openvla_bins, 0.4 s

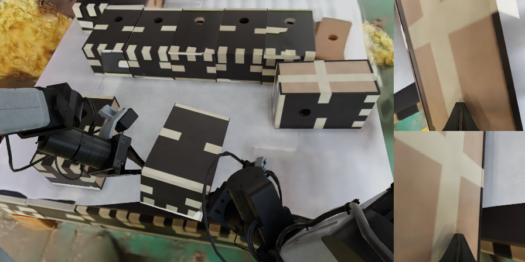R 33 133 602, -45 -10 89, 70 58 42, 0. L -111 75 607, 72 36 60, 68 -20 -70, 0. Camera 659, -11 -58 -81

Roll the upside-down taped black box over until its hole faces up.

119 149 83 151 133 87 0 116 152 88 114 116 109 1
